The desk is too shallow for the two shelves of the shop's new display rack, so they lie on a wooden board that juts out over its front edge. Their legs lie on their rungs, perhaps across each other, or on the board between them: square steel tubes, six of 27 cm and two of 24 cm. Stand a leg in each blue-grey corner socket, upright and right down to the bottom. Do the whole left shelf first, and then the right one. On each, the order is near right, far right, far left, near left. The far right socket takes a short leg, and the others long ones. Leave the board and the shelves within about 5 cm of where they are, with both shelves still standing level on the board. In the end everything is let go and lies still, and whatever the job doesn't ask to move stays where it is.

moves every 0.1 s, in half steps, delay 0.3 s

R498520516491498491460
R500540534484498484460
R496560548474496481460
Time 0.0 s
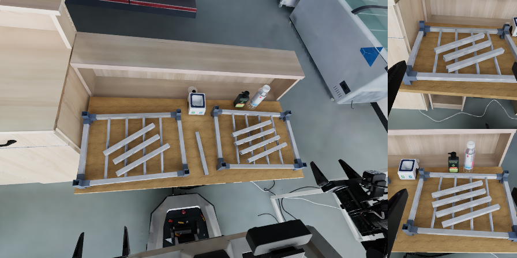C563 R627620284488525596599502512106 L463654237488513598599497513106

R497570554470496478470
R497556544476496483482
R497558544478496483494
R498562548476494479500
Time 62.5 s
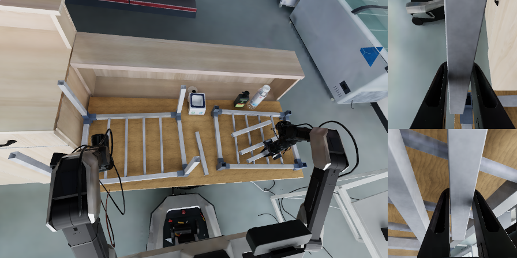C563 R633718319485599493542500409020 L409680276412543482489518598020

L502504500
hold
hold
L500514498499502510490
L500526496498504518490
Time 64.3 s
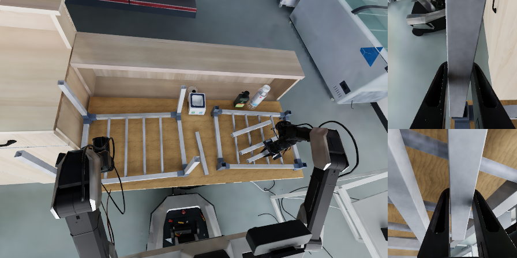C563 R633718319485599493542500409020 L406687278408535483489520597020

L515508490512500516490
L524514487516500516490
L526516487514500516490
L521518493509502509490
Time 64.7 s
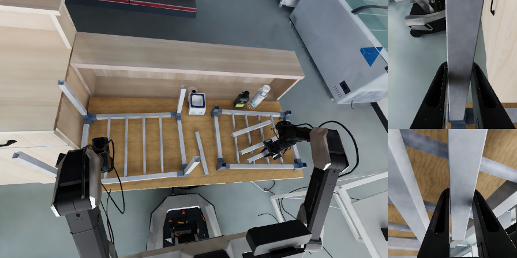C563 R633718319485599493542500409020 L405688278407532484488516598020

L519522496505502505490
L519526494506502503490
L519528496504502502490
L516528498502504500490
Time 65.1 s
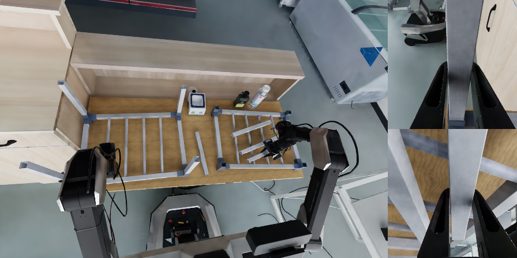C563 R633718319485599493542500409020 L408688276403521485486505599020

L514530500
L510530497500502498490
L508526499
L506518499
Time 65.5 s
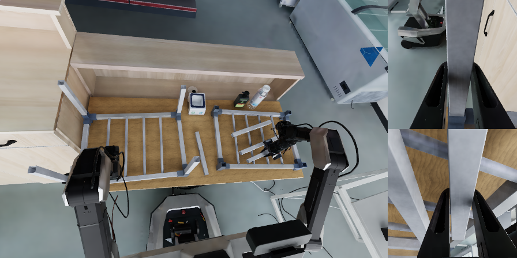C563 R633718319485599493542500409020 L410691275402517486486500599020

L504514500
L502514500
L502514500
L502514498
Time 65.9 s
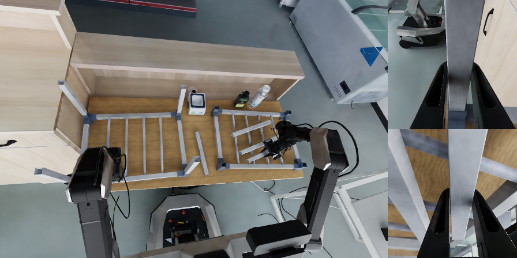C563 R633718319485599493542500409020 L411693275402516486486499599020

L502514498
L502512500
L502512498
L502512498
R500470500 L502512498499500496526
R498440500 L502512498499500496526
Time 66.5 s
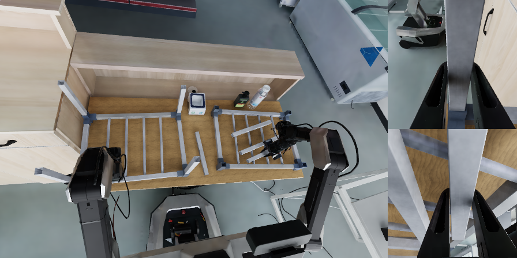C563 R633718319485599493542500409020 L411693275402516486486500599020

R500448502 L502508500498502498520
R524446505505504489490 L508496503
R549448498505506476490 L516492504
R545452496505506478490 L516494504
R551454496505508476490 L521494509
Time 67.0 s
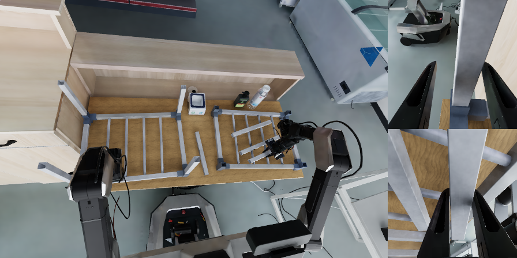C563 R633713317486598490541497409020 L411695274403519487487501599044

R562456492504508470490 L526496505
R547466494505506478490 L521498509
R549466494507506477490 L523496509
R562464490506506468490 L529492508
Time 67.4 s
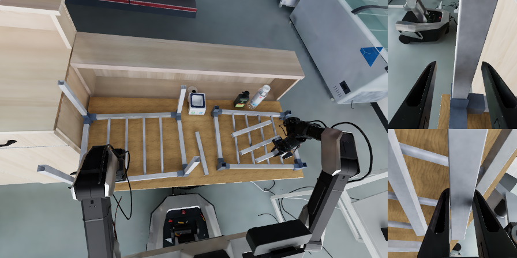C563 R643705316502600492537491408020 L415695274403519487486499599044

R545470494505506478490 L523494509
R545468496507506477490 L529490508494502497500
R557466493508504469490 L536482502495498495500
R564462490508504465490 L548464502485502488500
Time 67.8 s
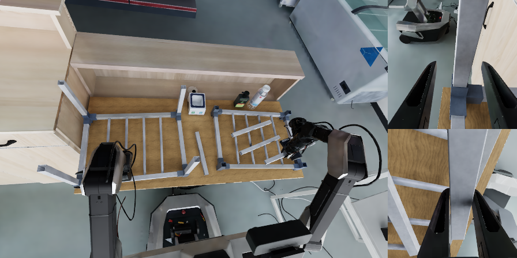C563 R653701314520598493532486406020 L419694275403518487487499599044

R562462492508504467490 L550450500480504479500
R541472495507502477490 L536452500488504482500
R541472493507500475490 L526448499490508481500
R552468490506500467490 L525450491483510474500
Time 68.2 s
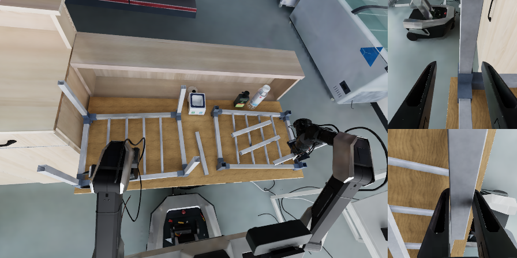C563 R664696312540592495526483405020 L427691274404524484486508599044

R558464489507500463490 L525442491488516470500
R556466491507500463490 L523442495492520469500
R550468490507500463490 L519448494494522471500
R546470490505498462490 L517450494495522473500
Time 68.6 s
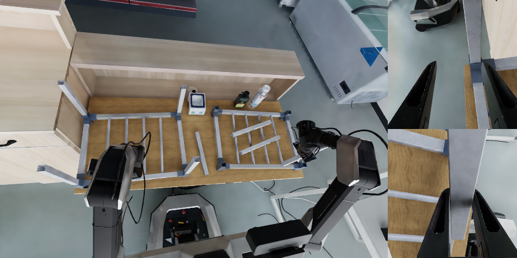C563 R673691311558582498523481404020 L432682273409538485494523597044

R542472489505500462490 L519454494497526473500
R542474489505502462490 L519456496497528473500
R537478491506504465490 L518456498501528476500
R533482490508506467490 L518458498501530476500
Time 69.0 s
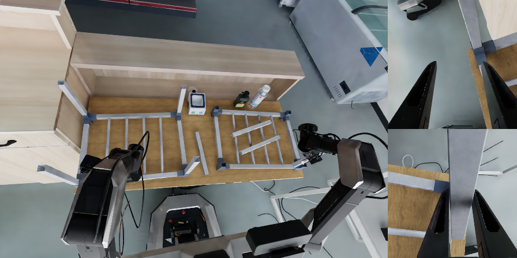C563 R683686310577564501519478404020 L436673272417555495515531594044

R528488489507508473490 L518458498503532478500
R521494491507508477490 L516458498504532480500
R513500494503506488490 L518458498506532481500
R504502497 L518460498506532483500
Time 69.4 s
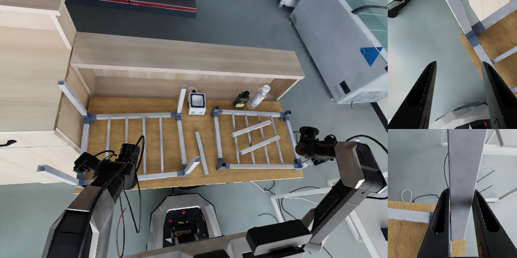C563 R690681309590543502511480403020 L441666272429570510540529587044

R502498498 L518458498508532485500
R502496498 L519458496510532485500
R502496500 L519458496510534487500
R502496500 L519458496512534487500
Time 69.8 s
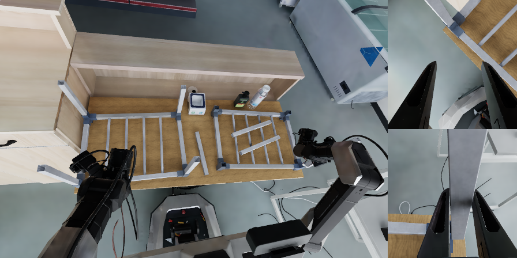C563 R692682307593537500507481402020 L445659272444579526564521574044

R502496500 L519458496511534489500
R502496500 L517456494513534492500
L519454494515534494500
L519454494515532494500
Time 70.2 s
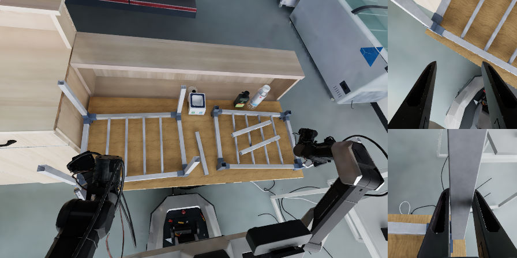C563 R692682307593537500507481402020 L451652271461582542583511555044

L521454493515534496500
L519456492514532498500
L509468493512518499500
L505474495510514501500
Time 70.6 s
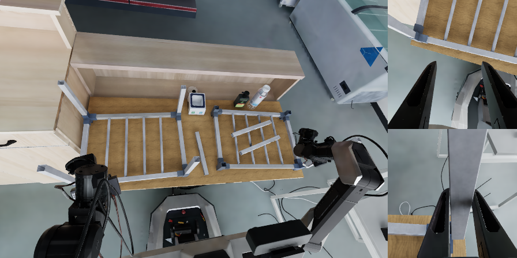C563 R692681307593537499507481402020 L456645270479580556595502532044

L509476495510516501500
L509476495510514501500
L507476495510512501500
L502484498506506501500
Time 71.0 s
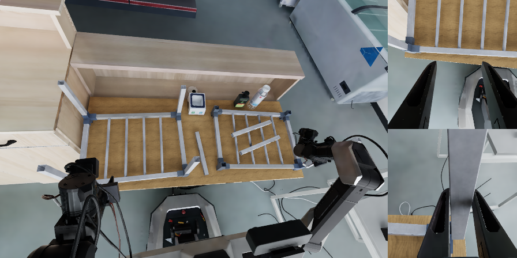C563 R692681307593537499507481402020 L459640269490577563599500516044

L500486498506506503500
L502484496506508503500
L504482497506510503500
L504480497508510503500
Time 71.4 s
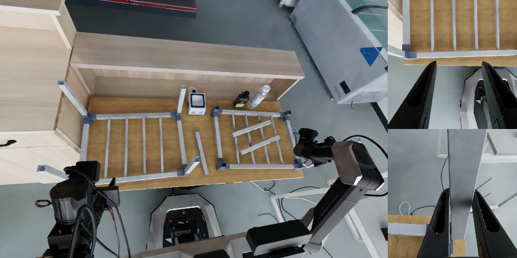C563 R692681307593536499507481402020 L461637269495574567600499508044

L500486498506506501500
L496492498
L496496500
L498496500
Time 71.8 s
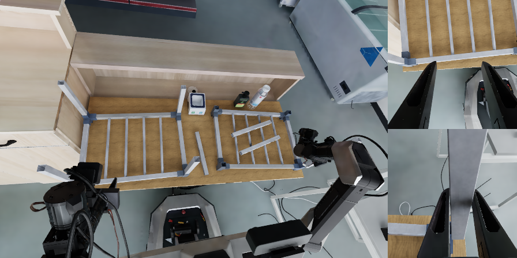C563 R692681307593536499507481402020 L462635268500572570600500501044

L498496500
L498496500
hold
hold
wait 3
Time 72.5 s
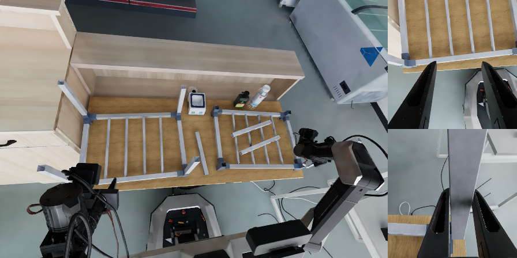C563 R692681307593536499507481402020 L462634268500571571600499500044

R504510499
R508518499
R508524497
R507530493
R502528496
R500524498
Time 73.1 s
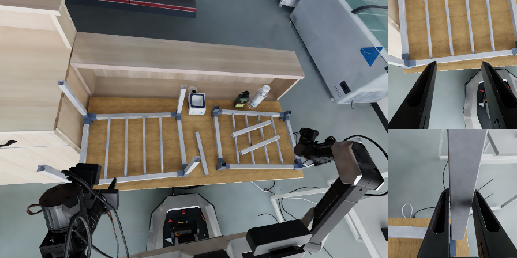C563 R693682308593536500506483402020 L462634268500571571600499500044

R501516504
R505510507
R509510511
R512512514
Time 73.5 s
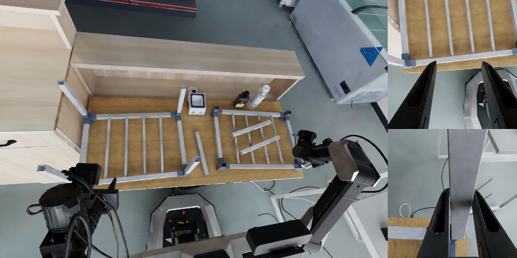C563 R694685307594535499506482402020 L462634268500571571600499500044

R514512516
R514512518
R510510513504500500490
R505510507506498499490
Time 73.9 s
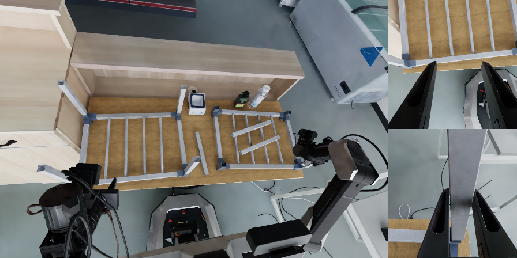C563 R695686309594535499506481402020 L462634268500571571600499500044

R494510497511500491490
R487512490518500488490
R478518485520498486490
R474522485518498488490
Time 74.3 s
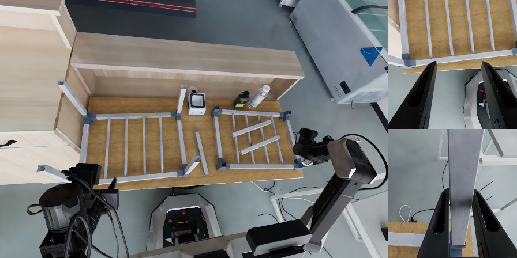C563 R697686311594534500506482402020 L462634268500571571600499500044

R477520491511496493490
R478526495506496497490
R478528499506494497490
R478532499506494497490
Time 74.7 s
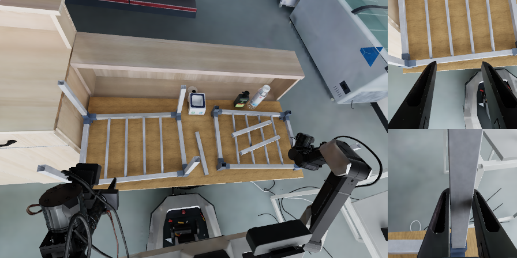C563 R695687307597523501502494400020 L462634268500571571600499500044

R480536502504492500490
R483540504500492504490
R485544506497490506490
R487548508497490508490
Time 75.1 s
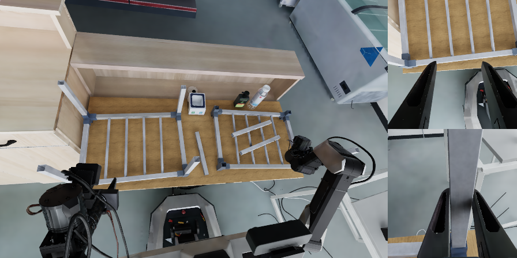C563 R693687306599516501500501400020 L462634268500571571600499500044

R487548508495490509490
R489546509495490511490
R489546509493488511490
R489546509491488511490
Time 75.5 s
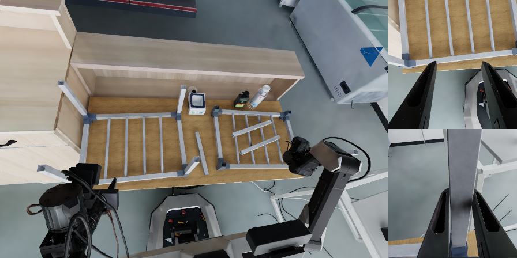C563 R692687305599513500499504400020 L462634268500571571600499500044

R489544511493488511490
R489544511493488511490
R489544511493488511490
R489542511493488511490
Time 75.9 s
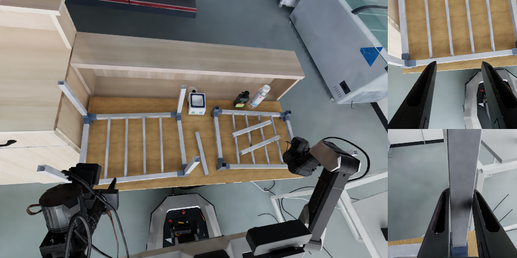C563 R692687305599513500499505400020 L462634268500571571600499500044

R491522509492488501490
R491500507493488491490
R492506503497492492490
R494510499
R496518500
R496518500
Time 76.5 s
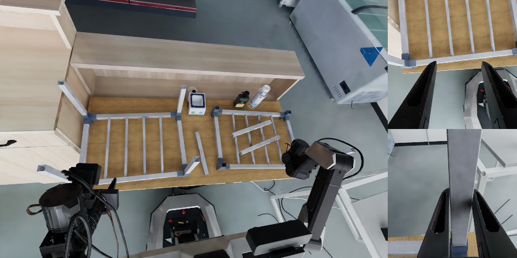C563 R692688306599510504504501400020 L462634268500571571600499500044

R496514501
R496514501
R496516501
R498520502
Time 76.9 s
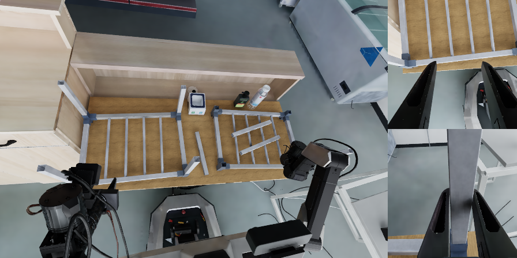C563 R691690306599509505505501400020 L462634268500571571600499500044

R498518500
R498512502
R498512502
R498512502
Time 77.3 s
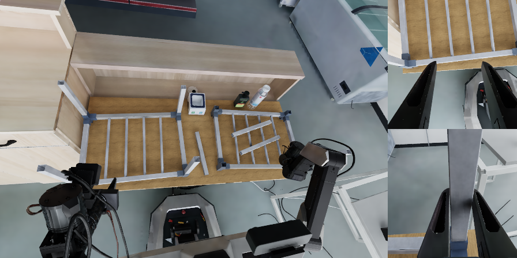C563 R691691305600509504504501400020 L462634268500571571600499500044

R498512502
R498512502
R498512502
R498512502
R498512502
R498512502498498502525
R498512502498498502525
R498510502496498501520
hold
R498496502
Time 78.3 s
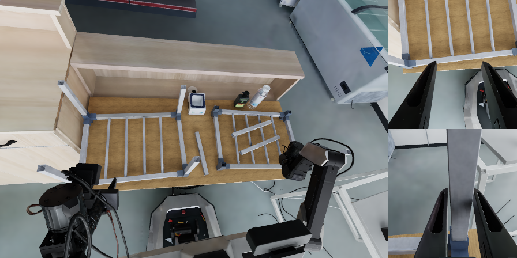C563 R691692305600509504504501400031 L462634268500571571600499500044

R500496502
hold
R480496500
R458496497
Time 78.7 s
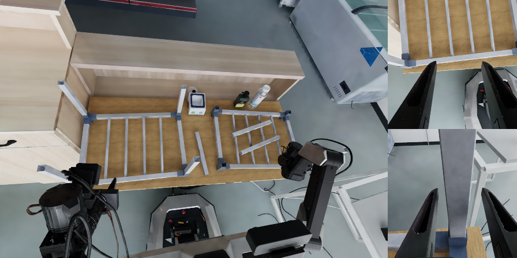C563 R691694305599509504504500400043 L462634268500571571600499500044

R443494501
R445490505500496500500
R438488514488486502500
R427490519477480503500
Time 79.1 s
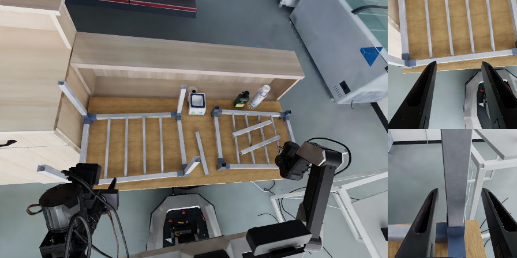C563 R686695304599510504504499400043 L462634268500571571600499500044

R450492516486486502500
R451492518486482502500
R447496518477480503500
R433500520471474504500
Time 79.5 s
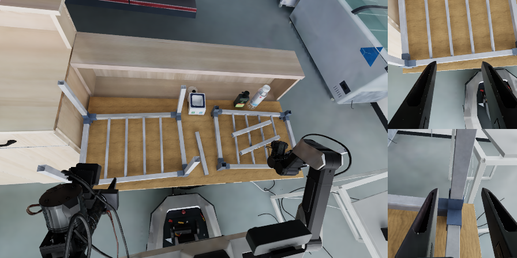C563 R675695306599513511512489401043 L462634268500571571600499500044

R432500526471472504500
R435500524473472505500
R435504522473472507500
R435504522473472505500
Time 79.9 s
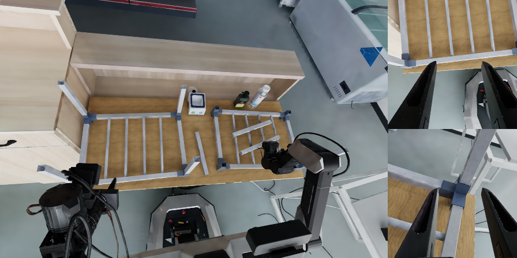C563 R664695309596518522526473407043 L462634268500571571600499500044

R435502522473472505500
R435504520473470505500
R435504520475470505500
R433504518475470503500
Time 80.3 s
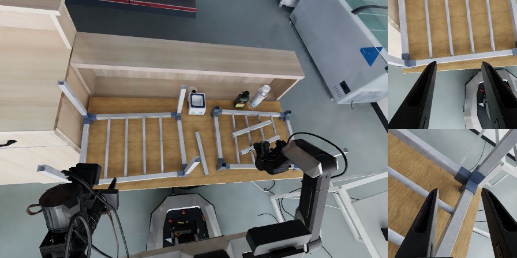C563 R652697313590527535544456421043 L462634268500571571600499500044

R434506516475470503500
R434506516475470503500
R434506516475470503500
R434504514477468503500
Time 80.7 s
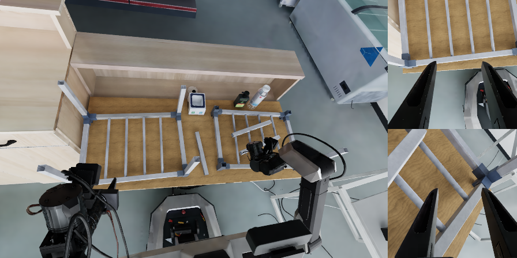C563 R640699316581537546559444442043 L462634268500571571600499500044

R434504514479468503500
R434504512480468502500
R434504510480468502500
R435506508480466502500
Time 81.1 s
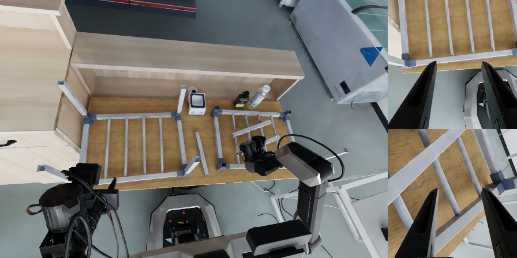C563 R628701319569548554570437467043 L462634268500571571600499500044

R435504508480466500500
R435504508482466500500
R435504506482466500500
R437504504482466498500
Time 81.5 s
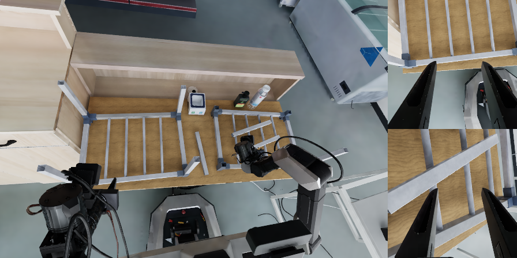C563 R614703321554558561575433498043 L462634268500571571600499500044

R439504505482466498500
R461500503490480501500
R468500500492482499500
R468502500490478497500
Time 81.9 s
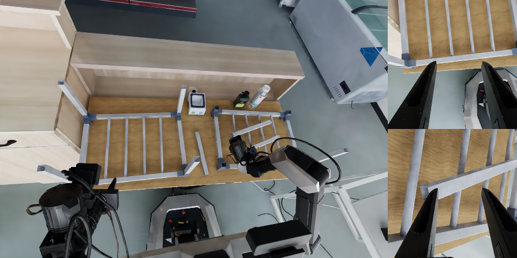C563 R603705322541565563572434522043 L462634268500571571600499500044

R464502502490478499500
R478500501496488500500
R482500500496490500500
R482502500494488497500
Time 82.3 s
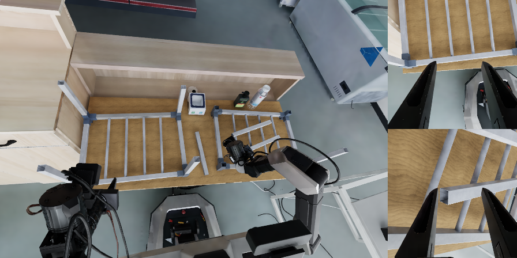C563 R596705322532570564567435537043 L462634268500571571600499500044

R482502500496488498500
R482502500496490498500
R484502498496490500500
R482500500496488500500
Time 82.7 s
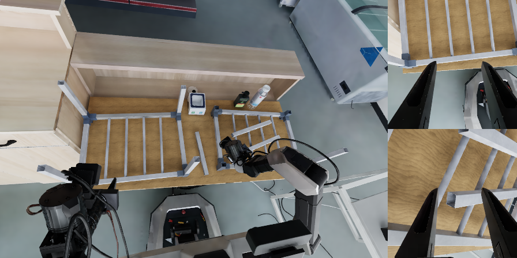C563 R592705322528572564563436544043 L462634268500571571600499500044

R488500501496490498500
R492500501
hold
hold
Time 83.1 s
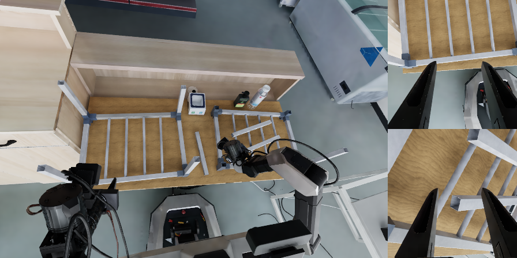C563 R589705322524573564559437550043 L462634268500571571600499500044

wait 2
R480502498494486497500
R460506497489470495500
R448506498487464494500
R450506496487464494500
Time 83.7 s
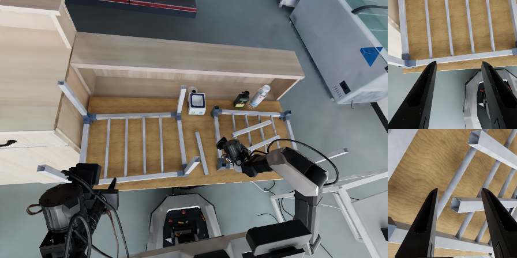C563 R588705322522574564557437553043 L462634268500571571600500500044

R452508494489464493500
R456508495489464491500
R459510493489464489500
R460510495491464489500
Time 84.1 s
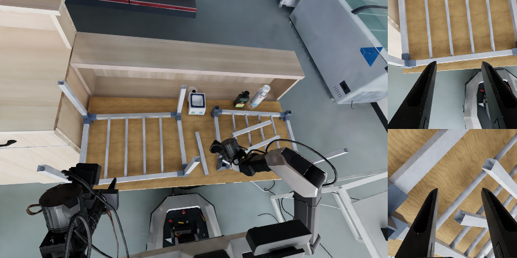C563 R578706321510578561539440570043 L462634268500571571600500500044

R463510493491464489500
R467512492492466487500
R471512492492466485500
R473512491492464485500
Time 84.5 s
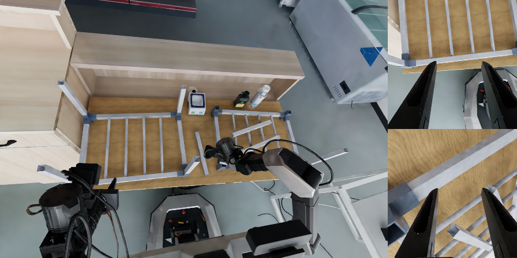C563 R570707320501582557514443581043 L462634268500571571600500500044

R477512491494466485500
R479514491494466485500
R481514490494466485500
R483514490494466483500
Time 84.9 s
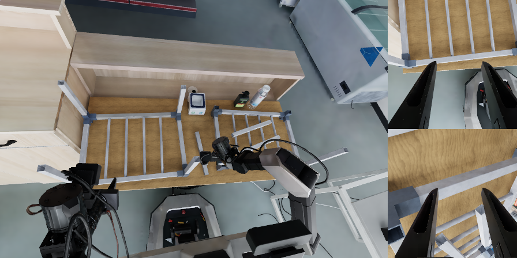C563 R564708319496585553487447584043 L462634268500571571600500500044

R485514490496464483500
R483514492496464483500
R487514492496466483500
R487512492496466483500
